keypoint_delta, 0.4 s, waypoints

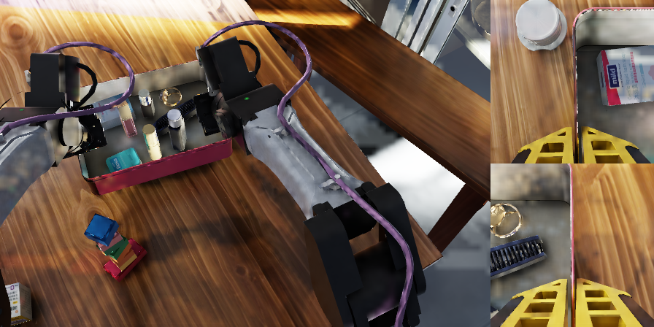R -44 728 474, -23 78 58, 94 3 33, 2. L -282 722 412, -20 86 47, 94 4 33, 2. Camera 802, 0 90 44, 100 0 0

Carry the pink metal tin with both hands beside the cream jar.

R500522503516502506508500502 L499528507508497507516499512
